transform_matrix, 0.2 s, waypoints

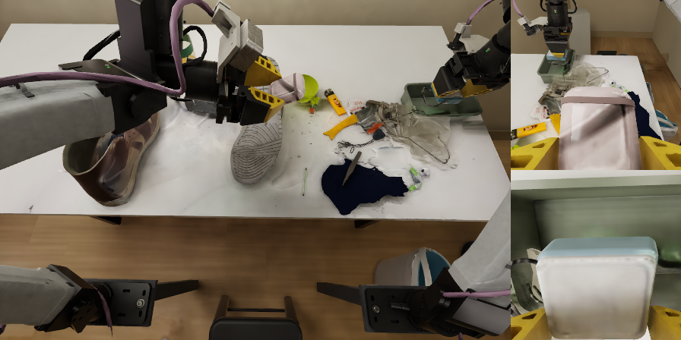R 449 -441 91, 3 1 -100, 6 -100 -1, 54. L 318 -21 240, 4 -97 -22, -100 -5 3, 45. Camera 57 2 542, 39 1 -92, 2 -100 -1
right matrix: 0.997 0.064 0.031 0.449 0.064 -0.998 0.011 -0.441 0.031 -0.009 -0.999 0.091; gripper: 0.054
left matrix: 0.043 -0.998 0.037 0.318 -0.223 -0.046 -0.974 -0.021 0.974 0.033 -0.224 0.240; gripper: 0.045

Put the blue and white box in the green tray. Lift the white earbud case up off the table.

right matrix: 0.997 0.064 0.038 0.451 0.063 -0.998 0.015 -0.440 0.039 -0.012 -0.999 0.093; gripper: 0.049
left matrix: 0.026 -0.999 0.025 0.318 -0.218 -0.030 -0.976 -0.023 0.976 0.020 -0.218 0.243; gripper: 0.041
